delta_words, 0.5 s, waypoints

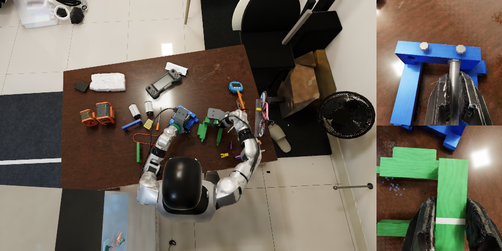R 124 1018 350, -55 83 13, 24 0 97, 30. L -21 1038 376, 47 58 66, 82 0 -58, 12. Camera 1078, -1 95 31, 100 1 0

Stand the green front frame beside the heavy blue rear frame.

R right 2 up 2 away 4 tipaway 0 close 30 L right 4 near 12 ccw 8 close 12
